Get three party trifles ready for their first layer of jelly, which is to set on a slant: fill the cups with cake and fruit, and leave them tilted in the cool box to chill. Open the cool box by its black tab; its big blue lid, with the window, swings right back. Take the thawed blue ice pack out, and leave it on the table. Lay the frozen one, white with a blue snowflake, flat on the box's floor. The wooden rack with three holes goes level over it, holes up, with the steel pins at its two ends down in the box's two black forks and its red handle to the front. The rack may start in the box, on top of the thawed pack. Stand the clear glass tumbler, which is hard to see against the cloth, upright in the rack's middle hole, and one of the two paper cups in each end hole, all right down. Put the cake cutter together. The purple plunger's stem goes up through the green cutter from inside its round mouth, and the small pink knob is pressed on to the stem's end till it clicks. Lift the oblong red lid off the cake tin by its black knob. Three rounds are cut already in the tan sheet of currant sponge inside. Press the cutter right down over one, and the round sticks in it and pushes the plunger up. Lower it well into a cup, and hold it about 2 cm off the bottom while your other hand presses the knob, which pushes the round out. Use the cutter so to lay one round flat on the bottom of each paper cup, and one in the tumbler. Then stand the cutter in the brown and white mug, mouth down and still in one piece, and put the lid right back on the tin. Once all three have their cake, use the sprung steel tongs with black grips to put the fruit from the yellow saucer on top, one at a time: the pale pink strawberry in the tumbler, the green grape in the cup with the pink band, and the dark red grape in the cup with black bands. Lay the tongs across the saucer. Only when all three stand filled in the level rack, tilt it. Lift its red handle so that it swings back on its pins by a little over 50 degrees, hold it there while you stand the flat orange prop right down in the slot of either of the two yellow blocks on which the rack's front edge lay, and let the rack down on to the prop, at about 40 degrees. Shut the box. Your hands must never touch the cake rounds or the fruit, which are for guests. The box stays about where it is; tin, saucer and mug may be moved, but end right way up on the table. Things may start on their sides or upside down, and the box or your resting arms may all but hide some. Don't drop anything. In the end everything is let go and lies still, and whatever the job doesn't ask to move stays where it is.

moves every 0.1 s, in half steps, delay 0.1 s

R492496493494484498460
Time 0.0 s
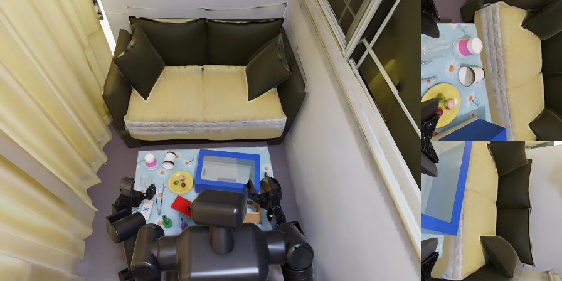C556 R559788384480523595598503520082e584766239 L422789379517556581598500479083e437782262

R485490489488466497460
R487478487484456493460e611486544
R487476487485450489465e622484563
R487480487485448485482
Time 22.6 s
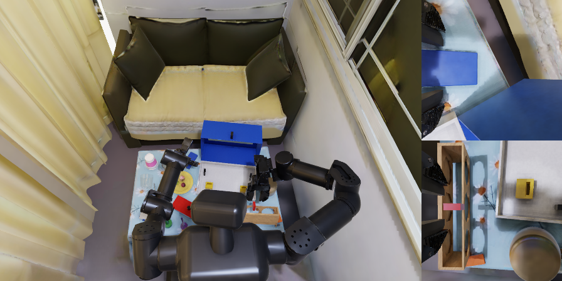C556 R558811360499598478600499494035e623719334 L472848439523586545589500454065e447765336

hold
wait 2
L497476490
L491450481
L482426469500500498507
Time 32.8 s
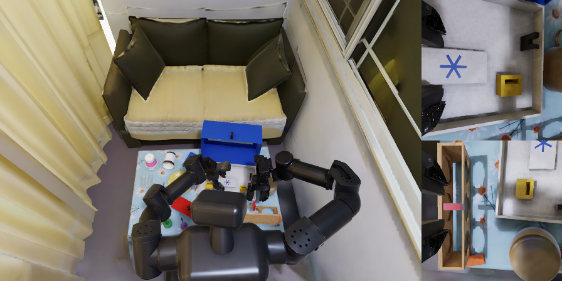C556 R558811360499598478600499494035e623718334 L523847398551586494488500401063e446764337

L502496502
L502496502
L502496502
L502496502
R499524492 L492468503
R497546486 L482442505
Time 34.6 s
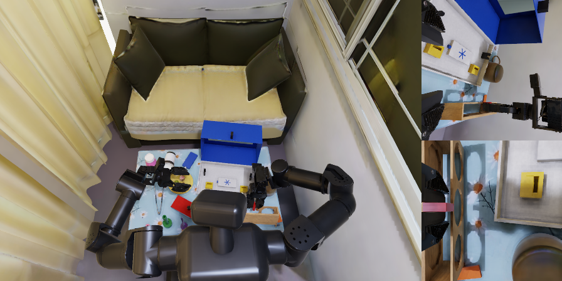C556 R557826356499598478600500494012e622725335 L475802384592537512520481404065e399763296

L395460460505470486500
L397468461505472492500
L400470463508474499500
L402472463510476503500
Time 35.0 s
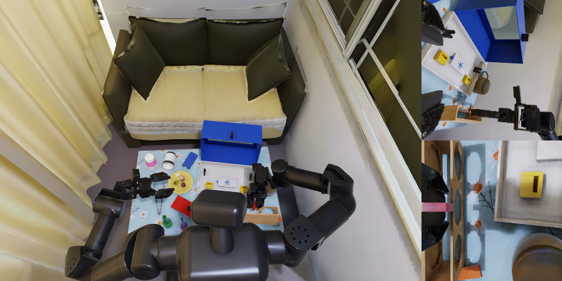C556 R557826356499598478600499494012e622725335 L452794376590528534540483410065e392755272

L397474461512478507500
L389474460511478511500
L400478465511482513500
L416480470511486515500e522496447
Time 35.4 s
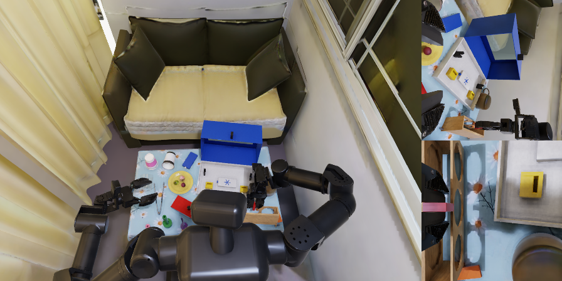C556 R557826356499598478600499494012e622725335 L434790369583529547552491415065e392750258

L439484480507492513500
L455486487505494508500
L476490494504498504500
L490496497
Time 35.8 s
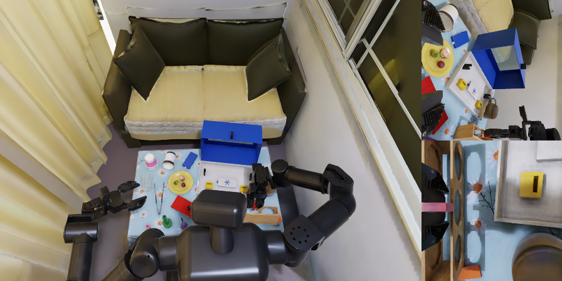C556 R557826356499598478600499494012e622725335 L422788365578533553557499418065e395749251

L498496502
L498496502
L498496502
L500494502
L500494502
L500496502
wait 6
R496482498
R492462497
R484432499
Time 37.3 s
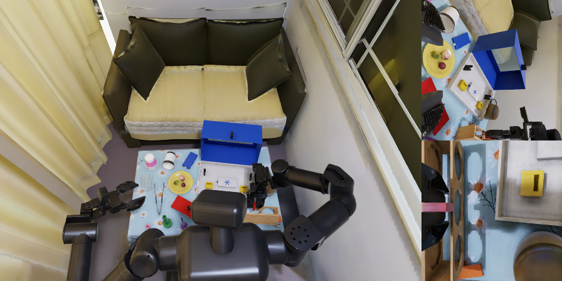C556 R557823355500597477600499493012e623723334 L422787365578533553557499418065e395749251

R482418501
R479412509514496505490
R477412512524496506490
R475424518542494507490
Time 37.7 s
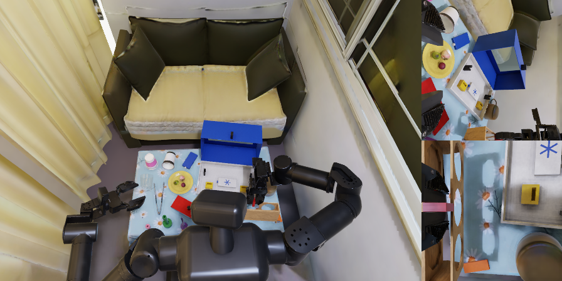C556 R554809357498598482600500493012e625719332 L422787365578533553557499418065e395749251

R470438524553492510490
R469452516553492512490
R471460514549492511490
R473470510547494509490
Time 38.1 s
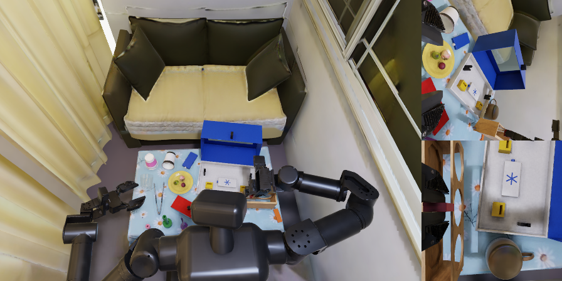C556 R550798363493598519600507498012e632716322 L422787365578533553557499418065e395749251

R473478510545496509490
R472488502539496511490
R476492502535498509490
R476496502533500508490
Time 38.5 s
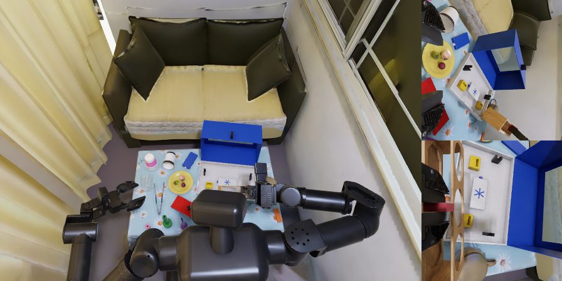C556 R545793369487583554599513505012e635719315 L422787365578533553557499418065e395749251

R476500504533500508490
R476506502532502508490
R478508502528502506490
R477514506528504504490
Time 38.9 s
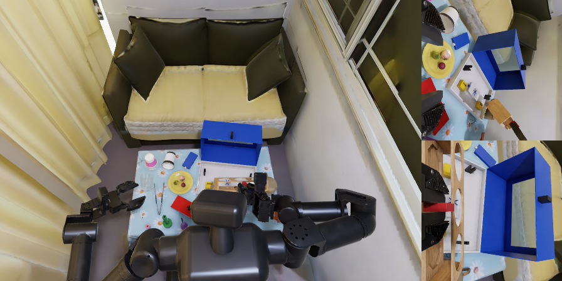C556 R541791373483567572598516508012e634725315 L422787365578533553557499418065e395749251

R483518517530508504490e473570516
R479528519530510502490e461586519
R478532527532512500490
R476532524528512500490
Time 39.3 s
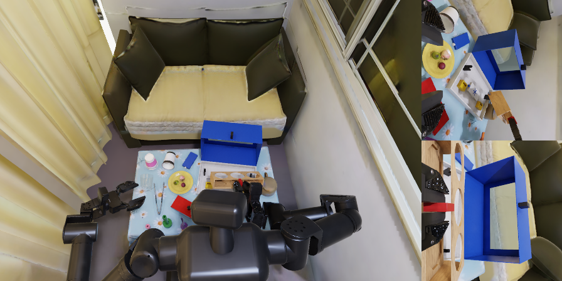C556 R535793378487545588598517506012e626740320 L422787365578533553557499418065e395749251

R482534521520512497490
R484532523516510495490
R484532525516510495490e457566487
R478550533521516489490e435588477
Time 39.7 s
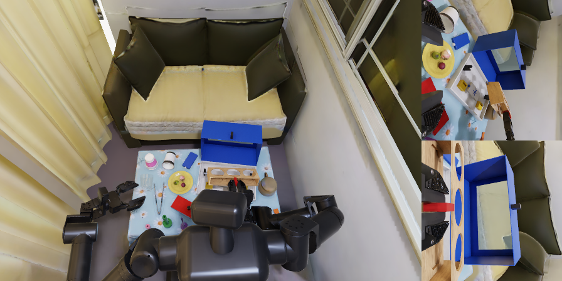C556 R531799382494532595599514502012e614755323 L422787365578533553557499418065e395749251

R473572536521522485490
R476580534517520483490
R486578529511516483490e425572459
R492562522507512486490e445554458
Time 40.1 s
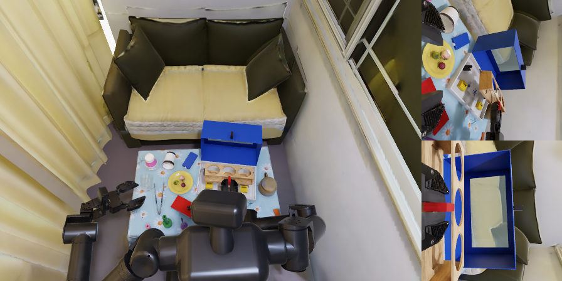C556 R525813389507519598600504492012e601770319 L422787365578533553557499418065e395749251

R497546514505510492490
R501522508502506496490
R502508504e493508487
Re499506488
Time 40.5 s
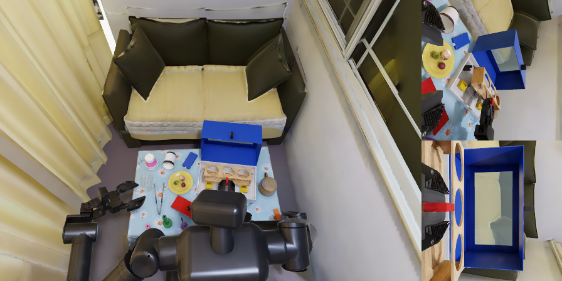C556 R524818391512517598599500488012e594775314 L422787365578533553557500418065e395749251

hold
hold
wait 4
R500506498
R500512496
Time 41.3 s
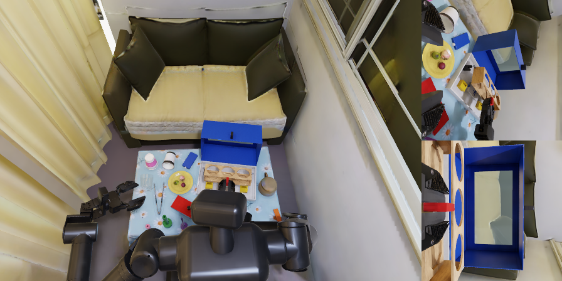C556 R524819391512517598599501487012e594776313 L422787365578533553557500418065e395749251

R502514496e496514466
R502508496e498512468
R506508496
hold
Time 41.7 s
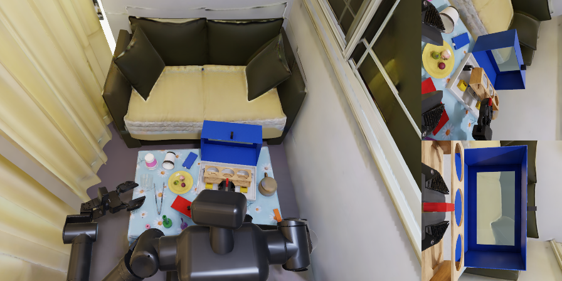C556 R524821390512517598599500487012e593778309 L422787365578533553557500418065e395749251

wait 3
R500502500
R500506498
R500508498
R500510500e493514461
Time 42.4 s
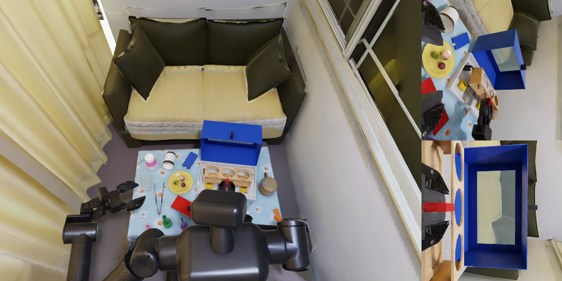C556 R525821390513517598599501487012e593778307 L422787365578533553557500418065e395749251

R500510500e491516453
R500500500500500500490
R500500500
hold
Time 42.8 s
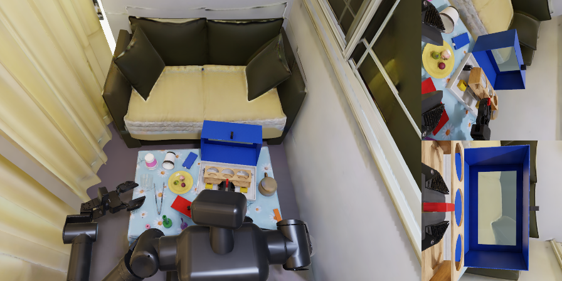C556 R524822390512517598599500488012e592780303 L422787365578533553557500418065e395749251

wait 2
R502498500
R502498498500500502490
hold
R500500498e494508470
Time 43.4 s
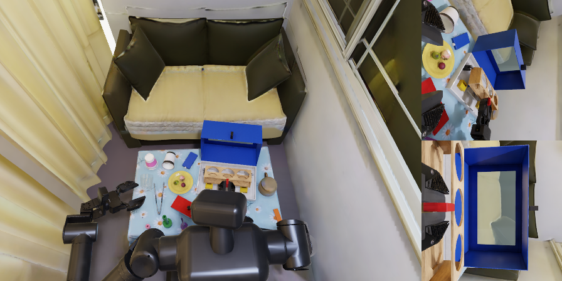C556 R524822390512517598599501488012e592780302 L422787365578533553557500418065e395749251

R500502500e490510465
R502506496
R500504500
R498506500
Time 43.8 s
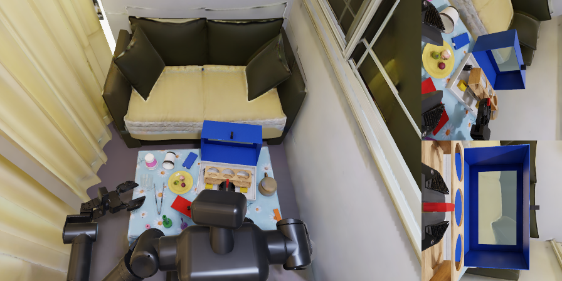C556 R525823390512517598599501488012e591781298 L422787365578533553557500418065e395749251

R500512500e486508477
R500516500e484510473
R502520498
R500500500500500500490
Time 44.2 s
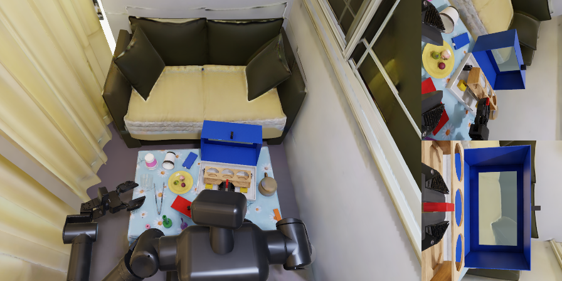C556 R524824390512516598599502488012e589782295 L422787365578533553557500418065e395749251

R500500500
hold
hold
hold
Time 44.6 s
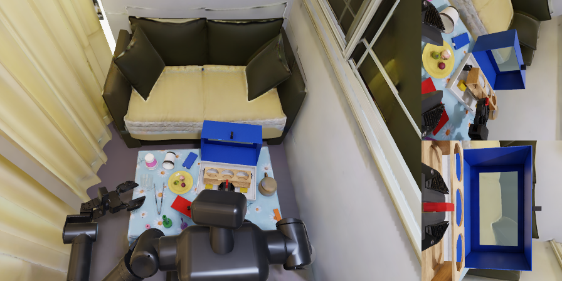C556 R524824390511516598599501488012e589783295 L422787365578533553557500418065e395749251

R500500500500502502504
R500502498
R500506498
R500508498
R500510498e489504483
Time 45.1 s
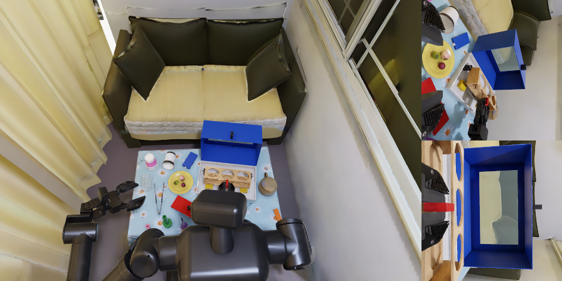C556 R524825390512516598599502487012e588783294 L422787365578533553557500418065e395749251

R500512498e489506481
R498516496
R498516494
R498514494
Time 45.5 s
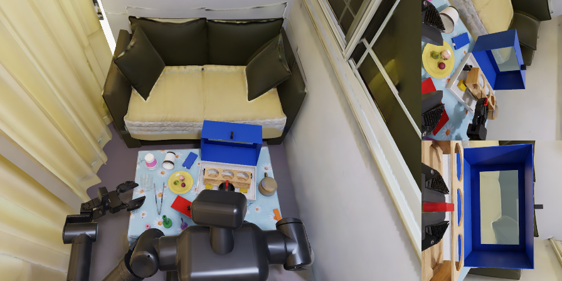C556 R524826390512515598599503487012e587783292 L422787365578533553557500418065e395749251

R499516492
R499518490
R499520490
R499522488
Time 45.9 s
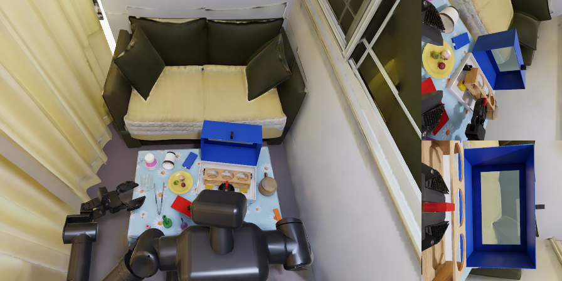C556 R524827389512515598599503487012e586784292 L422787365578533553557500418065e395749251

R501522488e489504483
R501520490e491504485
R501522490
R501522492
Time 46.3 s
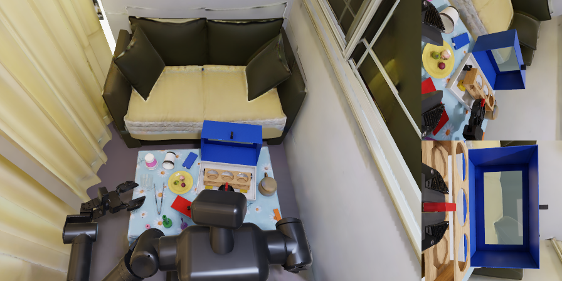C556 R524830388512515598599503487012e584784290 L422787365578533553557500418065e395749251

R501520492
R501518492
R499516492
R499516492
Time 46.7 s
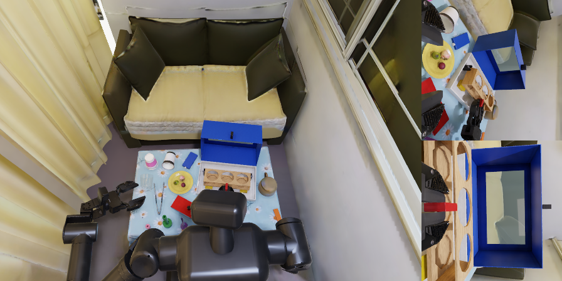C556 R524832387512515598599503487012e583785290 L422787365578533553557500418065e395749251

R500516494
R500512494
R500508496
R500508496
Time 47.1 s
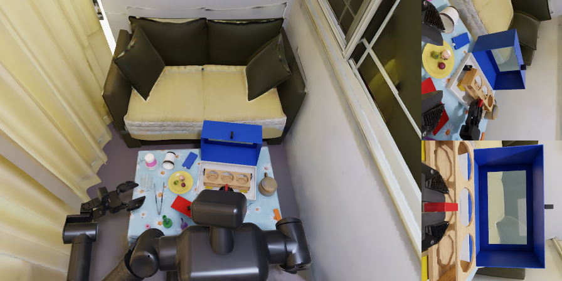C556 R524833387512515598599503487012e583785289 L422787365578533553557500418065e395749251

R500508496
R500508496
R500506496
R500506496
R500506496
R500506496
R500506496
R500506496
R500504498
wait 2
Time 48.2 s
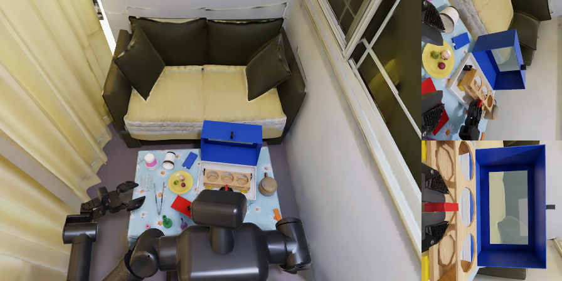C556 R524834387512516598599502487012e583785289 L422787365578533553557500418065e394749251

hold
R500500500500500500520 L497510514489488507517
R500500500500500500520 L492520530477476516517
R496484478502500500517 L491526535468474522514
R493470457502500500507 L493528536468474522507
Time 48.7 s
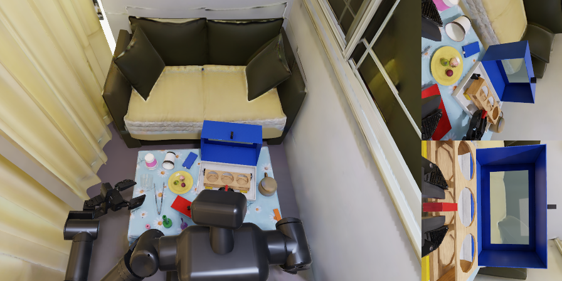C556 R524834385513516598599501487029e585784288 L420791371566548558568494427080e392746253

R494452441500494502500 L493530538468472522500
R498438438502488502500 L493532538468472522500
R519434459504470498500 L495528540471474520500
R531440482506454496500e629436491 L499528536471476518500
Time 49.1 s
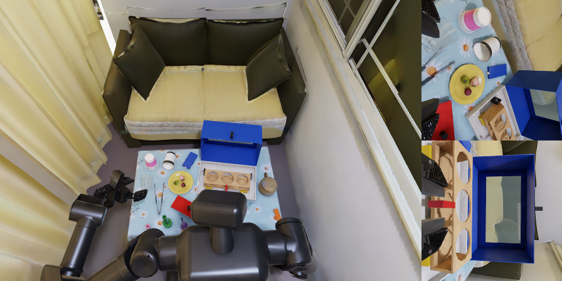C556 R524825374502515599600501498031e597778284 L418798379544569557583491445082e385741263

R552438498507448492500e640412504 L500528534473478516500
R552436500505448492500 L496528532477480516500e486494591
R558430504503448488500 L494526528479482515500e494500584
R558428504501448486500 L498522526481484511500
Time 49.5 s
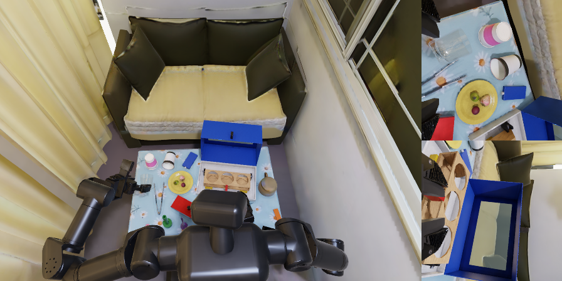C556 R536816373466516593593493536031e622758287 L417804385527583549592493461082e382739281

R564424504499450484500 L496520528483484511500
R566426503495452484500 L498522526483486511500
R570428503491456483500 L502524528483486509500e523524578
R574432503489460485500 L502526530483484509500e528522580
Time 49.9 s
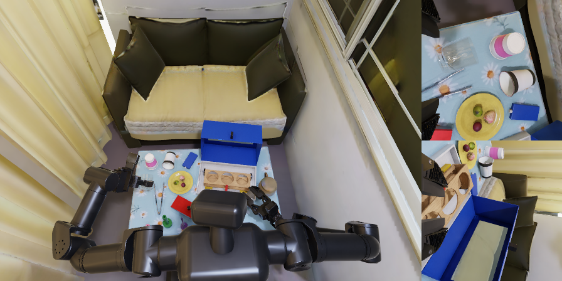C556 R551804372439527575574486566031e637727293 L415810390514590540596497472082e385743296

R578438503489468487500 L498532528479482513500
R582446504487474489500 L502536528477480512500
R592456502486482495500 L505540536477478512500e549510596
R600460505488488501500 L501546538475476514500e549492598
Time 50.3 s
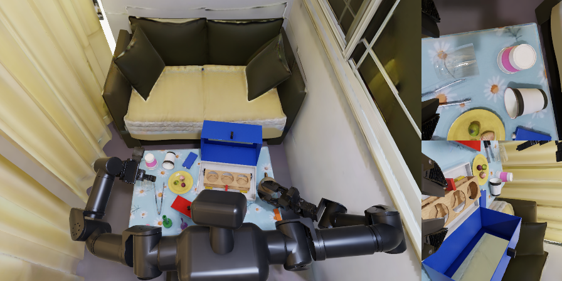C556 R567793372428538558559491580031e640704296 L414817396500596527599504488082e394748314

R590472502491494507500 L496548534473476516500
R580482500495498512500 L500548532473478516500
R558492498497498512500 L500542530477480514500
R542496499499500508500e501510508 L498536526479482513500e564464581
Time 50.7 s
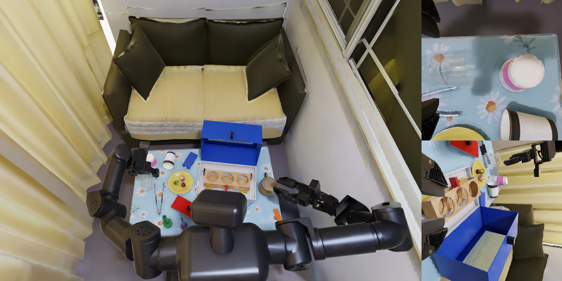C556 R581789372423535554557499582031e639698296 L413826401487599510599513501082e405747330

R520496499e499504508 L494530522483484511500e563456575
R506498498 L488524521485486513500
L495514514491492507500
L497500508
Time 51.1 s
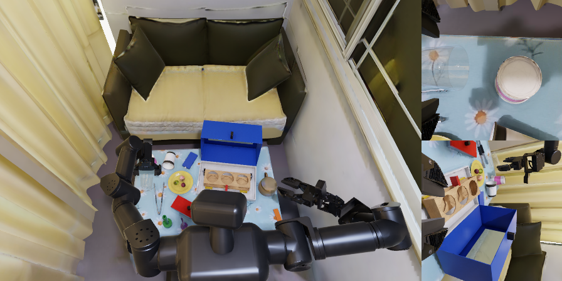C556 R585789372423533554557501582031e639699297 L412833405481598497598520509082e417740343

L494498500
hold
hold
hold
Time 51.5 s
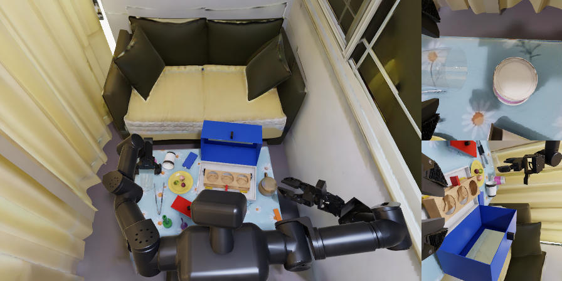C556 R585788372423533554557500582031e639699297 L412832406479598497597521510082e419739345

hold
L498518498
L496536496
L490542495
L490540495e527498514
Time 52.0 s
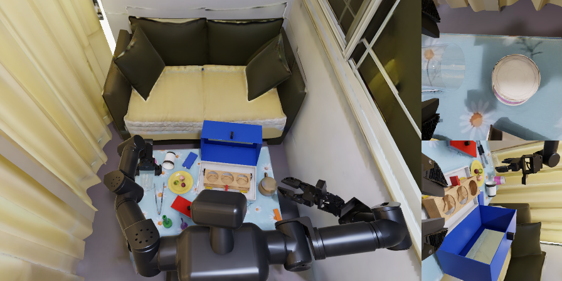C556 R585788372423533554557500582031e639699297 L411838406480598497598520510082e421740346

L488538497
L486536499e539498517
L486532497e543498517
L490528499
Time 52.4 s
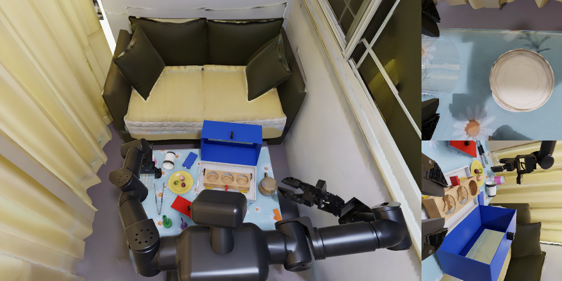C556 R585788372423533554557500582031e639699297 L410845405480598496598520510082e425740348

L492516499498500504480e539496515
L494502502498500504480e523496510
L496496504500500502482e502498502
L502498500500498498488e486502495
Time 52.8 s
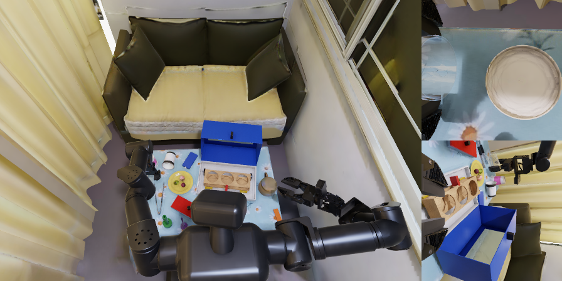C556 R585788372423533554557500582031e639699297 L408847405478597496597522509076e432740350

L512504499500498496487e486502495
L514502503502500496487e490500497
L506502500e490498497
L492502495e498494502
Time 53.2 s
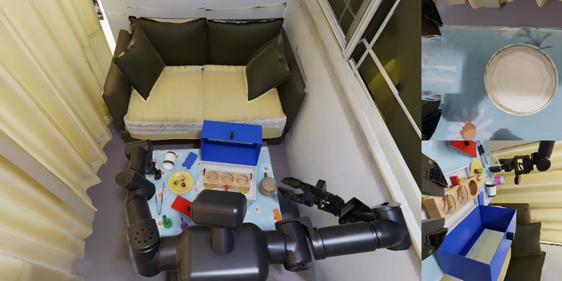C556 R585788372423533554557500582031e639699297 L411848405481598496598519511076e430740349

L484498497e510492507
L488496501e512494507
L492496501e514494507
L496496504e514496507
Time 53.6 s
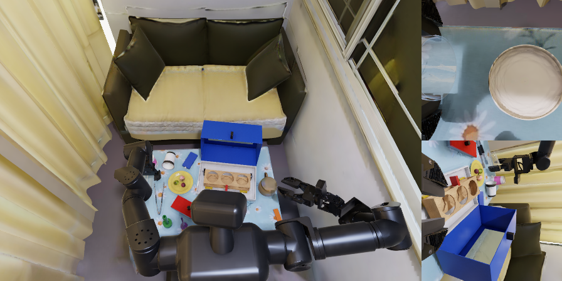C556 R585788372423533554557500582031e639699297 L409848404480598496597520510076e429740349

L496498504e514496507
L496496504e514496507
L498496502e512498505
L498496504e512498505
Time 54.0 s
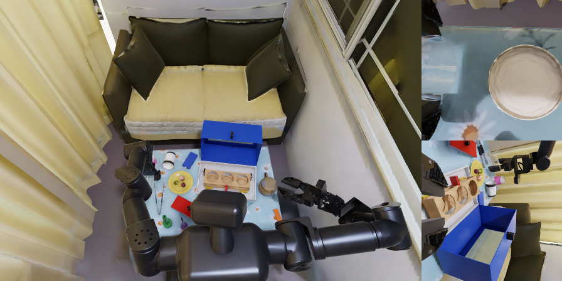C556 R585788372423533554557500582031e639699297 L409848405479598496597521510076e429740349

Le516498505
Le516498505
Le512498505
Le512498505
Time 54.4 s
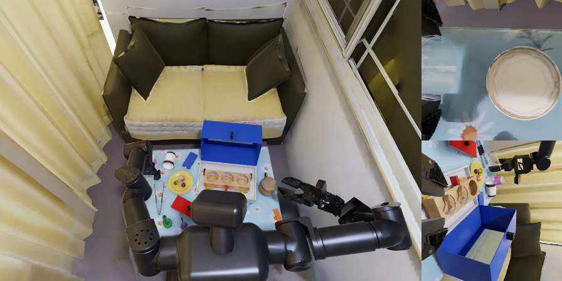C556 R585788372423533554557500582031e639699297 L409848405479598496597521510076e429740349

Le512498505
Le512498505
Le512498505
L498470502e470494492
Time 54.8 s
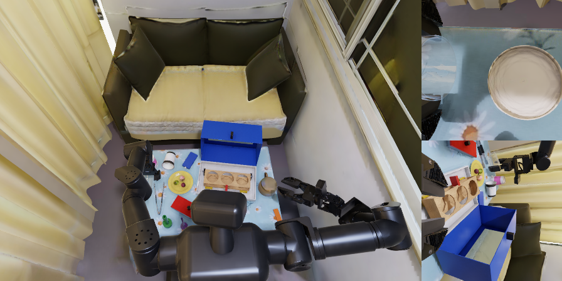C556 R585788372423533554557500582031e639699297 L409848405479598496597521510076e428740349

L500444502e445488482
L504422502e437488478
L510414503
L530420506508500499490
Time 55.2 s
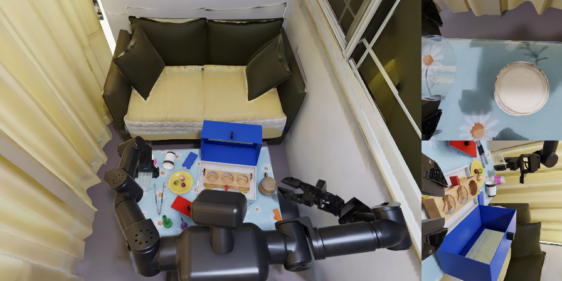C556 R585788372423533554557500582031e639699297 L409834404478597496597522510076e418739344

L546432505512502499490
L562446498512504497490
L564448499514504499490
L572450499518506499490e455500463
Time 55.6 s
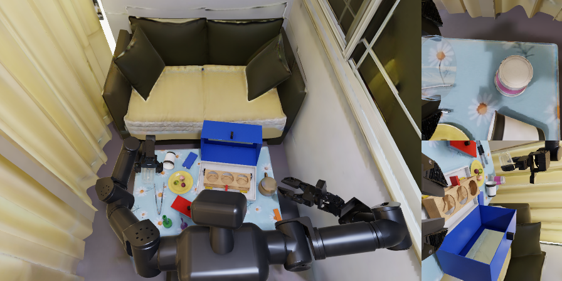C556 R585788372423533554557500582031e639699297 L419820405477597505597523510076e409742337

L576448497520506499490e456488469
L590444496524512502490
L608440500530516498490
L623446497534522494490
